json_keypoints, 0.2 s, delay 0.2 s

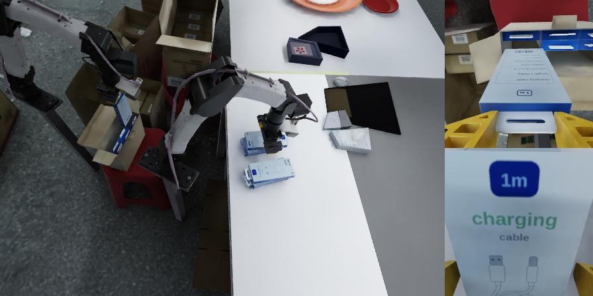R 265 -569 51, 0 1 -100, -81 -58 0, 86. L 132 -12 85, 0 6 -100, -98 -21 -1, 40. Camera -275 -604 865, 46 17 -87, 47 -88 7
{"right": {"points": [265.5, -570.2, 170.7, 308.1, -538.2, 50.8, 222.0, -600.3, 50.6]}, "left": {"points": [132.0, -18.6, 204.4, 102.7, -18.2, 84.3, 161.1, -5.3, 84.9]}}

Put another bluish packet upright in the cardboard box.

{"right": {"points": [262.6, -565.4, 173.3, 306.0, -533.2, 53.4, 218.9, -596.1, 53.2]}, "left": {"points": [139.2, -16.6, 202.5, 112.1, -15.5, 82.4, 165.6, -3.3, 83.0]}}
